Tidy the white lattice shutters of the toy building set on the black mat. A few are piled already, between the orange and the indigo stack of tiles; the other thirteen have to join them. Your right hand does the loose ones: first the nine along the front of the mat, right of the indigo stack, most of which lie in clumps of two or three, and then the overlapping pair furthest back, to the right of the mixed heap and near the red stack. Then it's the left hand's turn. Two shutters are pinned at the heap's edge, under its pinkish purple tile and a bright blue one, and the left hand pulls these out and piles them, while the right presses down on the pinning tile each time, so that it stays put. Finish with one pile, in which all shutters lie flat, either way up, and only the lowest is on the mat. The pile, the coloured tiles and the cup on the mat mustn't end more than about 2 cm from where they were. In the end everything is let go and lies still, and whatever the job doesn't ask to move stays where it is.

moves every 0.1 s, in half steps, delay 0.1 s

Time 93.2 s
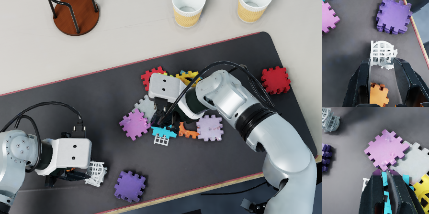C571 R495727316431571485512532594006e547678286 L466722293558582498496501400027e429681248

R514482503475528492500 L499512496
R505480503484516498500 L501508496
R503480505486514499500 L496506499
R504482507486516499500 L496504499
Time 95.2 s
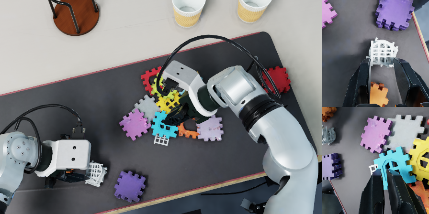C571 R501724316434574484541552575006e547674287 L466724292558581498497499400027e428678249

hold
hold
L500500500500500502514
L500500500500500502511
R500514500 L500488500500500500506
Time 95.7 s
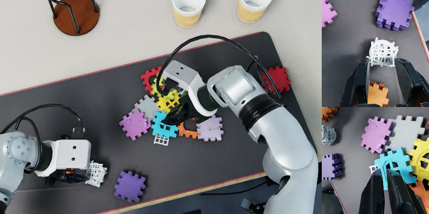C571 R500724316434574484541552575006e547675287 L465724292558581498497499400034e428678249

R502528500 L502478500
R504534499 L515472506500486498506
R509534498 L528474511503470497506
R508528500 L536484515503460497500
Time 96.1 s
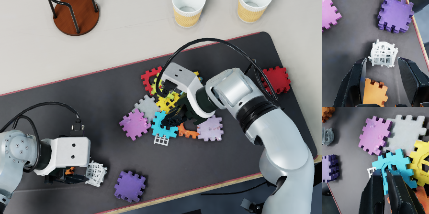C571 R500727316433573484540553575006e546676287 L466720293558582501502499400041e427677249

R507524498 L537494515503458497500
R507516498 L537500515501456496500
R509516496 L539502516501456494500
R509516496498500493500 L537504515501456494500
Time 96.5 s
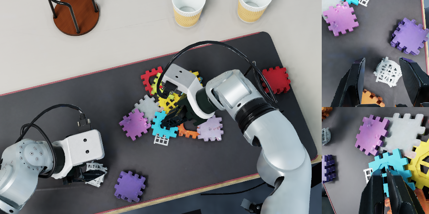C571 R499729316432572484539553575006e545677287 L472719296557580518528501404043e428678248

R509516496499500494500 L536504515503456497500
R509516496499500494500 L534502514502454499500
R509514496499500494500 L534502514502454499500
R511514497498500493500 L529502515502454499500
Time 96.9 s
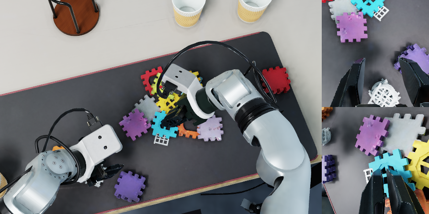C571 R499729316432572484539553575006e545677287 L480720299552578534553501415043e432685250

R511514497498500493500 L525504514502456499500
R509514496 L523504516502456500500e567556514
R507512496 L523506516502454500500e576552510
R507512496 L524508512502456500500
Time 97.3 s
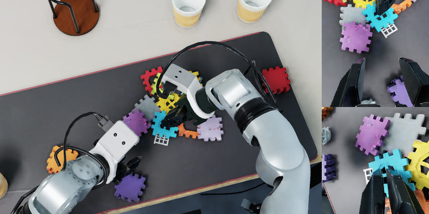C571 R499729316432572484538553576006e545677287 L487720303541576551576502435043e445697253

R507512496 L525514508498456500500
R507512496 L527514509500458498500
R507512496 L533516508501458496500
R507512496 L528518511502462499500
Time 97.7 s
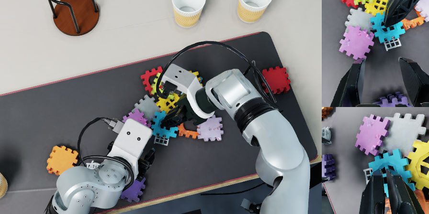C571 R499729316432572484538553576006e545677287 L492722306527575560591501458043e457703253

R507512496 L524516510502468500500e537510492
R507512496 L519514507501474502500e515504496
R507512496 L525510498500486498500
R507512496 L527508498
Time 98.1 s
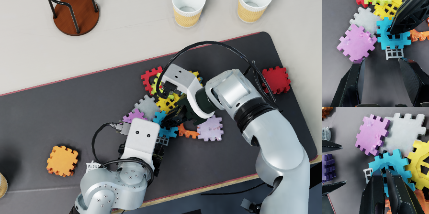C571 R499729316432572484538553576006e545677287 L493724308515574566597502476043e463705251

R507512496 L528510496
R507512496 L527512498500502500500
R507512496 L527510500
R509512496 L525508500
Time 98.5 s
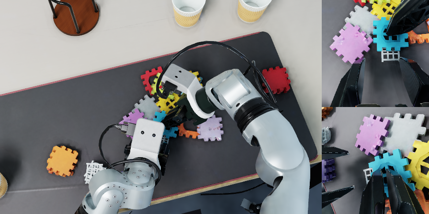C571 R499729316432572484538553576006e545677287 L495726309514575565597502478043e464705251

R509512498 L521502499
R509512498 L517498496e497498503
R507512496 L515496496e497498503
R507512496 L518498494
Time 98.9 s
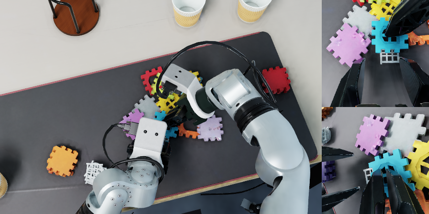C571 R499729316432572483538553576006e544677287 L496727309513574566598502478043e464705252

R507512496 L518498492
R509512498 L510500494
R509512498 L505500497
R509512498
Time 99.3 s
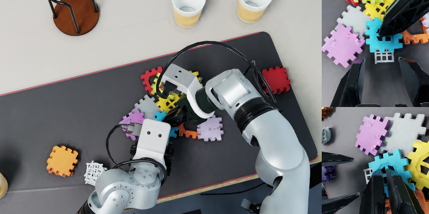C571 R499729316432572483538553576006e544677287 L498727308515574565597502476043e464705252

R507512496
R507512496
R507512496
R509512498 L503510503500498500500
R509512498 L507522506
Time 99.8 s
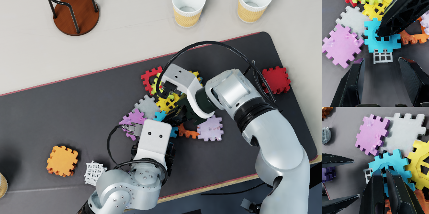C571 R499729316432572483538553576006e544677287 L498727309515574566597501476043e464705252

R509512496 L504530507500496500500
R507512496 L501530506
R507512496 L499522504
R509512498 L499516504
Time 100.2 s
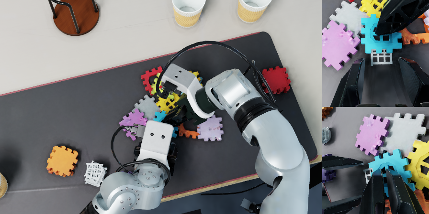C571 R499729316432572483538553576006e544677287 L499731309515574566597501477043e463705251

R509512498 L498510501500498502495
R509512498 L498506501500498502495
R507512496 L498504501500500502492
R507512496 L498504500498500501492
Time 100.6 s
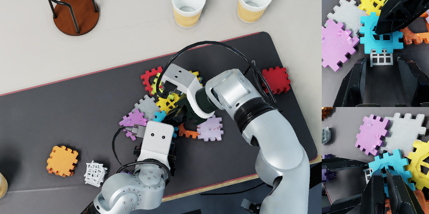C571 R499729316432572483538553576006e544677287 L500732310515573566597501478037e463705251

R507512496 L498504500498500501492
R509512498 L496504499498500501492
R509512498 L496504501500500502492
R509512498 L498504500500500500492
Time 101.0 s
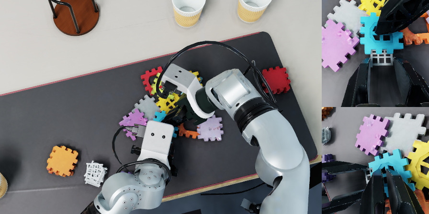C571 R499729316432572483538553576006e544677287 L499732310514574566597501478028e463705251

R507512496 L498504500498500501492
R507512496 L498504500500500502495
R507512496 L499504498498500501495
R509512498 L496500493498500500506
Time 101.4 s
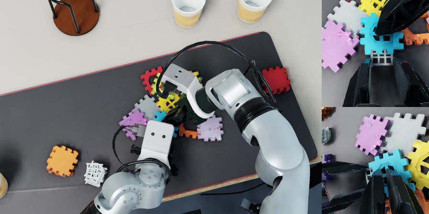C571 R499729316432572483538553576006e544677287 L499732310514574566597501477027e463705251

R509512498 L495498486
R509512498 L495498480
R507512496 L495496478
R507512496 L497496479
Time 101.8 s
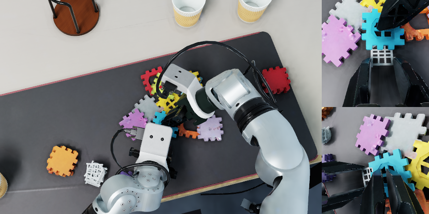C571 R499729316432572483538553576006e544677287 L498732308513574566598502478027e463706250

R507512496 L497494479
R509512498 L500486484
R509512498 L501478488
R509512498 L502460492
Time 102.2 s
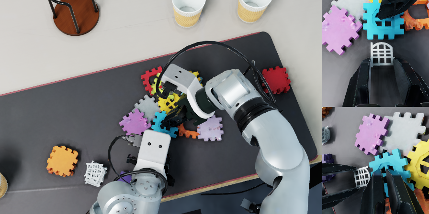C571 R500729316433572483538553575006e544677287 L497731305513575565597503478027e464707248

R507512496 L503448495
R507512496 L505460497
R507512496 L502478499
R507512496 L502492499
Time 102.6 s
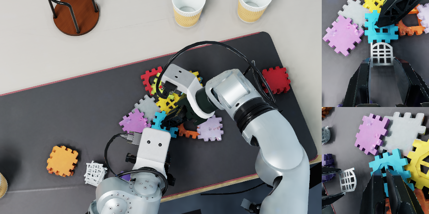C571 R500729316433572483538553575006e544677287 L497725304513575565598502478027e466706249

R507512496 L506492499
R507512498 L506494499
R509512498 L506494499
R509512498 L506494499
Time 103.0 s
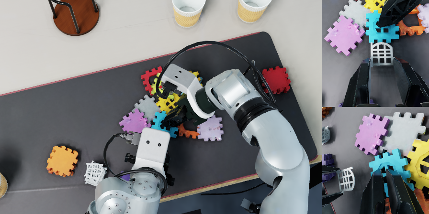C571 R500729316433572483538553575006e544677287 L497725304513574565597502478027e466706249

R507512496 L504498501
R507512496
R507512496
R507512498
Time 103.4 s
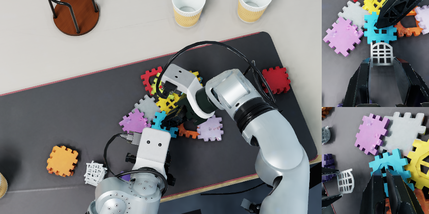C571 R500729316433572483538553575006e544677287 L498724304514574566597501477027e466707249

R507512498
R507512496
R502504499500500498500 L482496491
R500498500500500500500 L464492485
R502492500 L445488474
R502488500 L435484470e437500479
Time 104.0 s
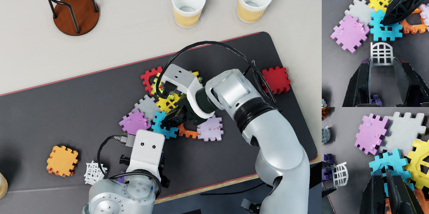C571 R500729316433572483538553575006e544677287 L494724303513574566597502478027e464707247

R500488500 L450486476e436494484
R498476501 L453484474
R495464503 L452482470499502494500
R507448506501500502510 L438482468
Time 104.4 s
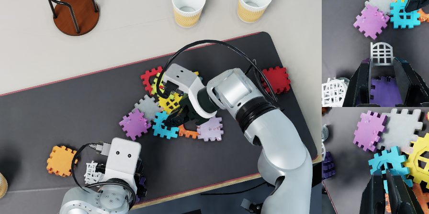C571 R501727316435574484541551575006e546675287 L482721297513574566597502478027e451705243

R517438506499500504510 L441480471e422470467
R538440511499500504540 L450482476e426464468
R552450513497498503540 L460484480
R554464515498498501526 L479488485500500492500
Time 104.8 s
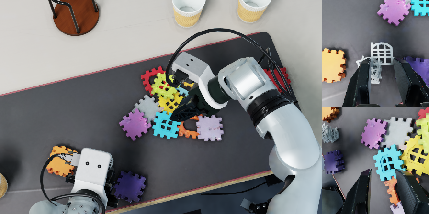C571 R506719318434573484540552575037e549671287 L472719293513574566597503477027e441701239

R555468518500500500523 L475498492
R552470517500500500517 L477506492e476484473
R548472516502500500509 L474508496e474482473
R540478514 L478506499
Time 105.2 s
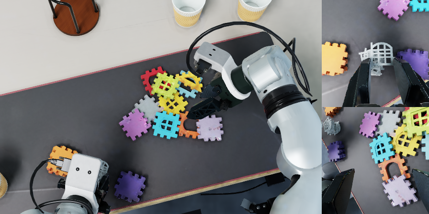C571 R516713321434573484540553575069e550668287 L468719291515574565597501476027e437699234

R525484508 L490504500
R522484510 L487508501
R519484507 L487510501
R518486509 L487512501
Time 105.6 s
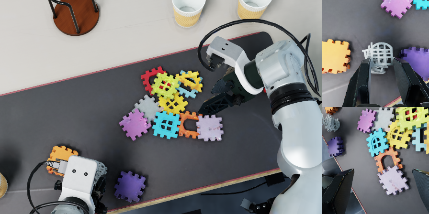C571 R520712322434573484540553575069e550667287 L469720290517574565597499476027e436698233

R515488506 L487510501
R515488506 L487508501e495494488
R513488505 L488506499e492494490
R507490504 L492510500
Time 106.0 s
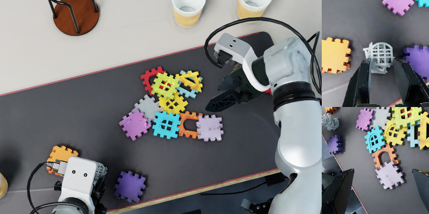C571 R524710323435574484541552575069e549667288 L468721291516574565597500476027e436699231

R501492502 L494514499
R498492501 L492510500
R496492501 L490506500
R496492501 L492502500
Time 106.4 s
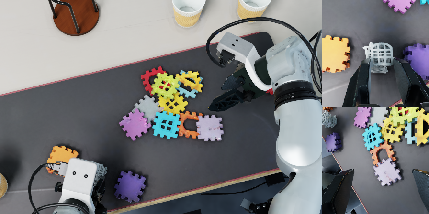C571 R524710323435575484541552575069e549666288 L468723290516574565597500476027e436699230

R495492503 L492502500
R498494501 L492502500
L492502500
L492502500
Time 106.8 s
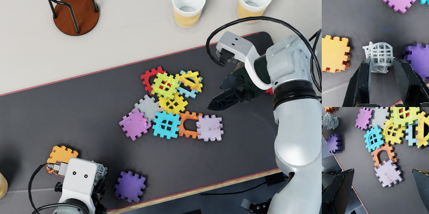C571 R524710323435574484540552575069e548666288 L468723290516574565597500476027e436699230

L491500502
L496500501
hold
hold
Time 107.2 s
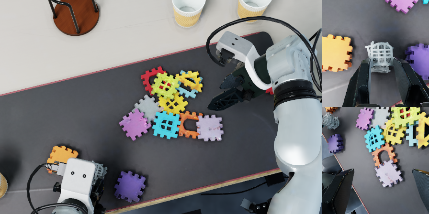C571 R524709323434574484540552575069e548666288 L467723290515574566597500477027e436699230

hold
L500502500500498500514
L500500500500498500511
L500490500500500500509
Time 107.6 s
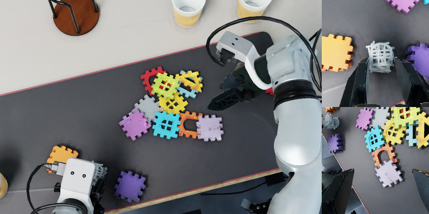C571 R524709323434574484540552575069e548666288 L467723291514574566598501478034e436699230

L502480499
L497464497500502500507
L491454496500502498506
L470448489500502498511
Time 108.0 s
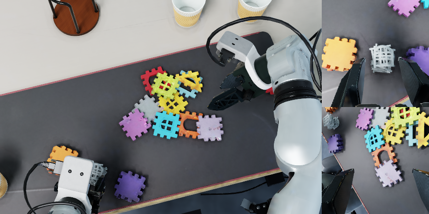C571 R524709323434574484540552575069e548666288 L466719291513574566598502478043e434696231

L454446485501502496508e451430474
L436440484501500496514e446410452
L430436485503500497511
L440440492506500493511
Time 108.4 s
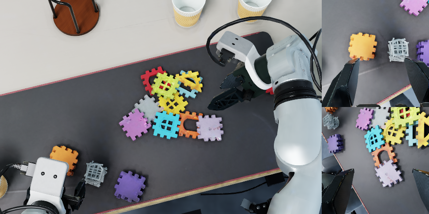C571 R524709323434574484540552575069e548666288 L454709287513575564598502478061e426684226

L446448495505500495507
L465464500e493466478
L479482501e493470486
L490490506
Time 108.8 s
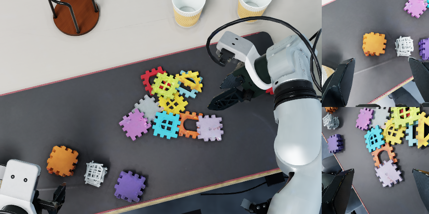C571 R524709323434574484540552575069e548666288 L448704285515575564597500477067e424678221

L496492507
L493496504
L493496504
L493498502
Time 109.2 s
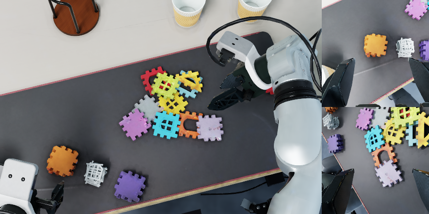C571 R524709323434574484540552575069e548666288 L448703286516574566597500477067e424676220

hold
hold
hold
hold
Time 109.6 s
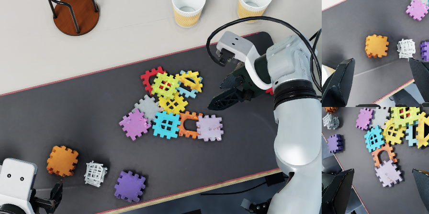C571 R524709323434574484540552575069e548666288 L448703286515573566597500477067e424676220

hold
hold
hold
hold
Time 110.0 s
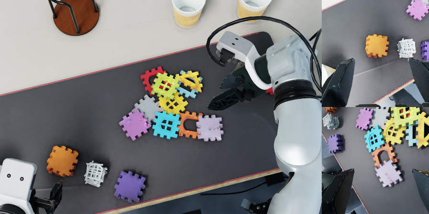C571 R524709323434574484540552575069e548666288 L448703286515573566597500478067e424676220

hold
hold
hold
hold
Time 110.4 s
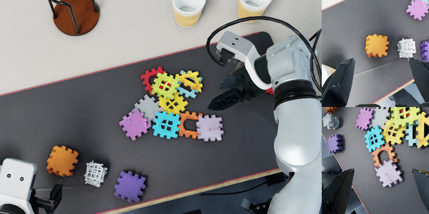C571 R524709323434574484540552575069e548666288 L448703286515573566597500478067e424676220

hold
hold
hold
hold
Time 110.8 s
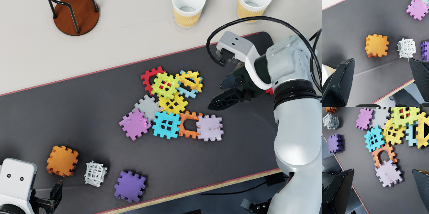C571 R524709323434574484540552575069e548666288 L448703286515573566597500478067e424676220

done
